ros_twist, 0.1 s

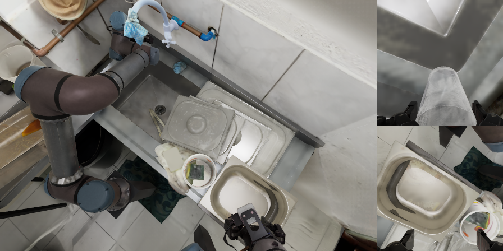R 279 -166 343, 23 15 -96, -54 84 0, 88. L 716 722 79, 41 19 -89, -40 91 1, 80. Camera 251 37 998, 23 18 -96, 61 -79 0

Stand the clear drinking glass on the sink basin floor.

right_twist: {linear: {x: 0.000, y: 0.000, z: 0.000}, angular: {x: 0.00, y: 0.00, z: 0.00}}
right_gripper: {position: 0.088}
left_twist: {linear: {x: -0.002, y: 0.002, z: 0.004}, angular: {x: 0.00, y: 0.00, z: 0.00}}
left_gripper: {position: 0.039}
